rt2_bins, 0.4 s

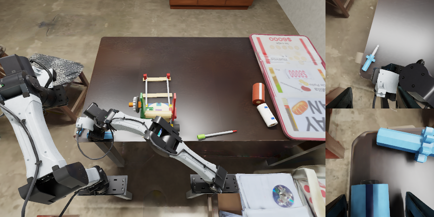R 238 340 28, -3 64 -77, 100 2 -3, 59. L 257 367 309, 46 12 -88, 27 -96 0, 44. Camera -98 -2 843, 51 -2 -86, -2 -100 2

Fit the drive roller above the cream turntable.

0 128 131 124 126 129 127 98 129 128 128 128 127 127 140
